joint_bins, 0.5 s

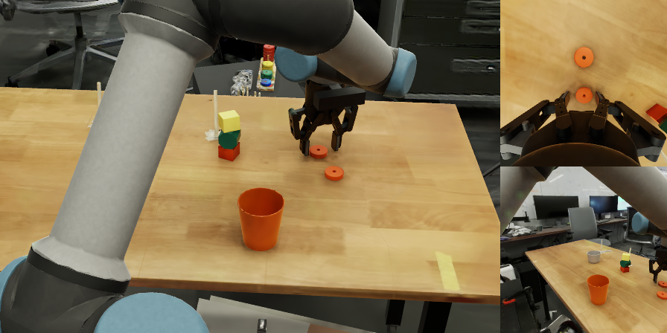R joints -204 -48 83 -125 -90 133, 700 -158 20, 0 1 -100, -40 92 1, 55. Camera -432 -143 757, 81 9 -58, 11 -99 0

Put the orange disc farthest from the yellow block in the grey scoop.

128 128 128 128 128 128 0
